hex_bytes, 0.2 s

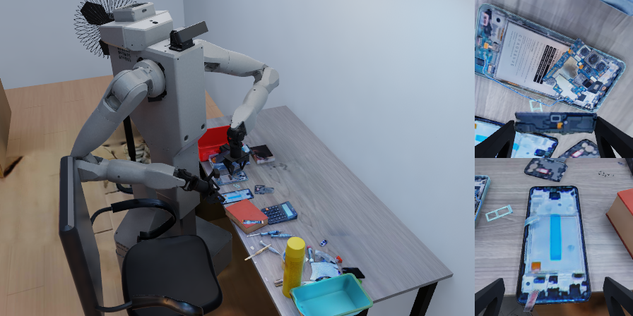R -80 1274 1564, 76 60 24, 30 0 -95, 85. L -6 1240 1706, 1 100 1, 77 -2 64, 68. Camera 1309, 0 56 83, 100 0 0

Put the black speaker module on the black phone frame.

8778056EF7F78077F60C58008008008008008005D9
